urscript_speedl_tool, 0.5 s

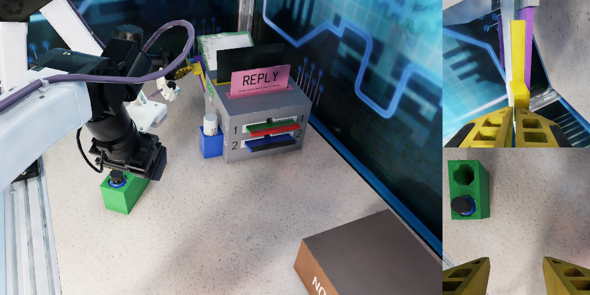R -125 460 446, 11 94 32, 95 -1 -31, 43. L -74 541 928, 90 22 37, -33 90 28, 0. Camera 658, 2 67 74, 100 -3 0

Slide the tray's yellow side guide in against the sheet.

speedl(in_tool([0.000, 0.000, 0.000, 0.00, 0.00, 0.00]), a=5) # right
rq_move(135) # right
speedl(in_tool([0.000, -0.006, 0.021, -0.01, 0.00, 0.00]), a=5) # left
rq_move(255) # left
